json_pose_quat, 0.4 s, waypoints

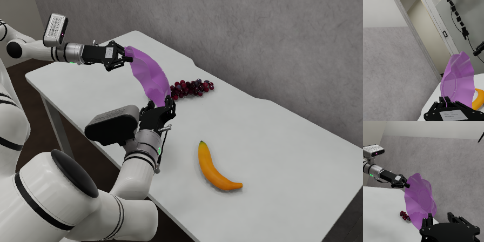R 341 -203 281, 72 68 -12, 66 -63 42, 40. L 405 25 274, 69 -73 -3, -66 -60 -46, 5. Camera 16 -672 737, 47 57 -67, 77 -64 0
{"right": {"position": [0.341, -0.203, 0.281], "rotation": [0.108, -0.619, -0.418, -0.656], "gripper": 0.040}, "left": {"position": [0.405, 0.025, 0.274], "rotation": [0.116, 0.574, -0.433, 0.685], "gripper": 0.005}}

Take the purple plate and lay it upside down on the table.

{"right": {"position": [0.377, -0.169, 0.278], "rotation": [0.113, -0.617, -0.408, -0.663], "gripper": 0.038}, "left": {"position": [0.405, 0.026, 0.274], "gripper": 0.000}}
